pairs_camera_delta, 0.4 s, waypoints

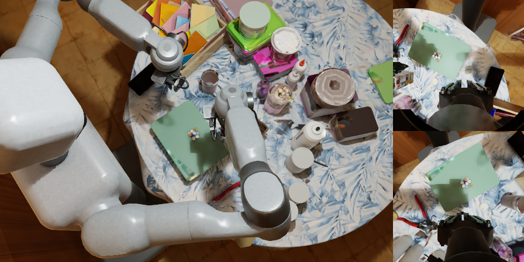R 97 2 1306, 0 27 96, -9 -96 27, 9. L -83 -150 1311, 0 28 96, -88 -45 13, 19. Camera 1393, 0 -27 -96

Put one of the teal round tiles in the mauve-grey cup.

R: position x=+85 y=-11 z=+1 rotation rx=+0.0 ry=+8.0 rz=+28.5 grip=-5 | L: position x=+55 y=+110 z=+6 rotation rx=+0.0 ry=-2.9 rz=-8.9 grip=+1
